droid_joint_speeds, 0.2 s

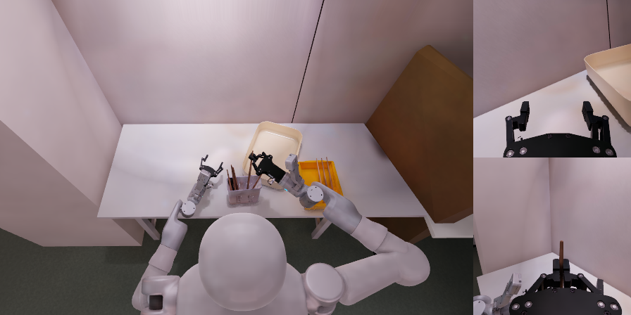R joints 75 71 -80 -123 85 -11 2, 455 -63 374, 60 78 18, 80 -60 -3, 4. L joints -13 23 26 -94 -11 2 -1, 588 97 137, 90 -43 8, -39 -88 -26, 69. Camera -81 16 1206, 54 -2 -84, -4 -100 0

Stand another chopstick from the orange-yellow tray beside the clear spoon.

[-0.20, -0.02, -0.14, -0.01, -0.18, -0.21, -0.13, 1.00, 0.00, 0.00, 0.00, 0.00, 0.00, 0.00, 0.00, 0.00]
